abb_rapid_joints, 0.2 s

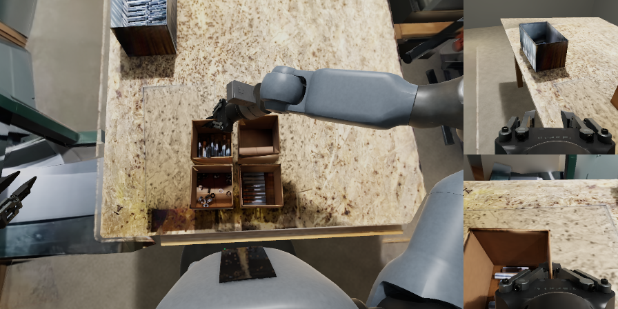R joints -150 -54 95 97 66 -19 -22, 444 66 73, 4 65 -76, 100 -6 0, 3. L joints 147 -50 -114 -122 -64 24 44, 300 449 259, 76 -32 -57, -38 -92 2, 39. Camera 171 10 861, 22 -2 -98, -10 -100 0
T_ROB_R: MoveAbsJ [-150.2,-54.5,94.5,97.0,66.4,-18.6,-21.8], vmax, fine, tool0;
T_ROB_R: g_MoveTo 3.2;
T_ROB_L: MoveAbsJ [147.0,-49.5,-114.2,-121.8,-63.9,23.7,44.0], vmax, fine, tool0;
T_ROB_L: g_MoveTo 39.0;

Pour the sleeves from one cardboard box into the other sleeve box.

T_ROB_R: g_MoveTo 0.8;
T_ROB_L: g_MoveTo 40.1;
